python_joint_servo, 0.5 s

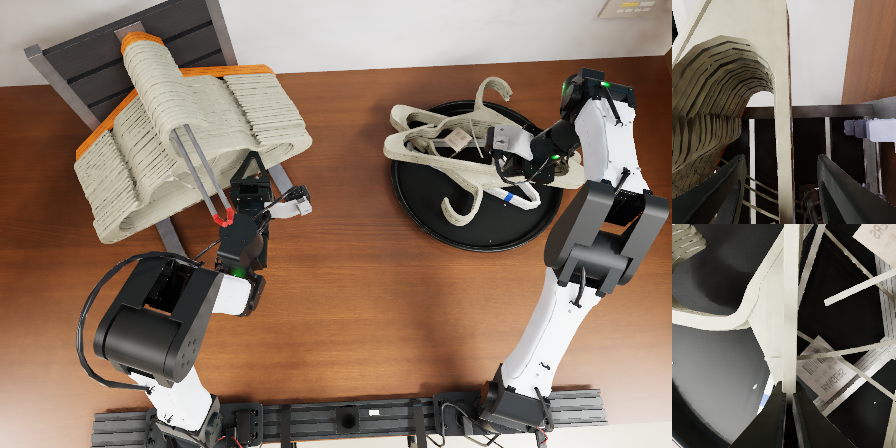R joints -18 134 117 -76 -20 -95, 437 -338 85, 7 34 -94, 97 -24 -2, 6. L joints -20 109 30 77 -18 91, 439 146 156, 100 -3 -2, -2 2 -100, 46. Camera 24 13 900, 36 -1 -93, -5 -100 -1
right.servo_j([-0.320, 2.336, 2.041, -1.326, -0.351, -1.667])
right.gripper.move(0.006)
left.servo_j([-0.345, 1.895, 0.530, 1.350, -0.314, 1.595])
left.gripper.move(0.046)

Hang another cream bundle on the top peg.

right.servo_j([-0.319, 2.340, 2.061, -1.339, -0.352, -1.666])
right.gripper.move(0.000)
left.servo_j([-0.348, 1.891, 0.521, 1.354, -0.317, 1.595])
